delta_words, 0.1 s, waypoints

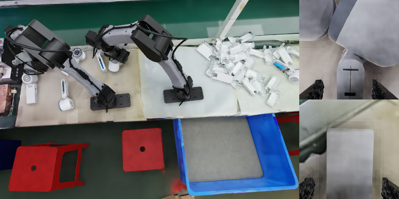R -157 837 481, 14 95 27, 90 -1 -44, 74. L -558 826 419, -23 97 -10, -39 0 92, 54. Camera 859, 0 96 28, 100 0 0

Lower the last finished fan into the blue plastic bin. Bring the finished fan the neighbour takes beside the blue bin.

R right 1 up 1 ccw 1 close 61 L cw 1 close 54
